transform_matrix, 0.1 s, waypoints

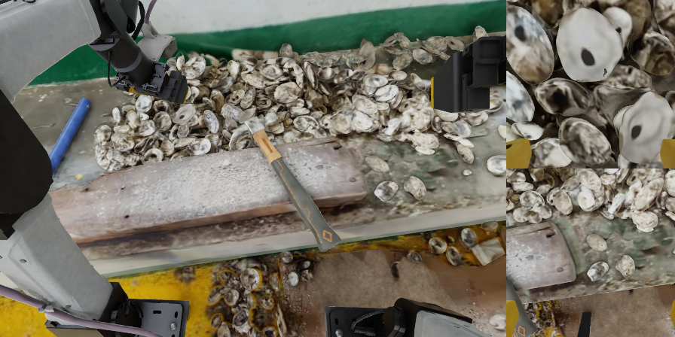R 273 -270 303, 45 1 -89, 3 -100 0, 94. L 447 220 108, 27 -8 -96, -26 -97 1, 78. Camera 50 -7 545, 44 3 -90, 3 -100 -2
right matrix: 0.894 0.033 0.447 0.273 0.029 -0.999 0.015 -0.270 0.448 0.000 -0.894 0.303; gripper: 0.094
left matrix: 0.927 -0.260 0.269 0.447 -0.248 -0.966 -0.080 0.220 0.280 0.008 -0.960 0.108; gripper: 0.078

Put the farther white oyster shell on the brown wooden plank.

left matrix: 0.907 -0.298 0.297 0.474 -0.283 -0.955 -0.091 0.211 0.310 -0.001 -0.951 0.102; gripper: 0.077
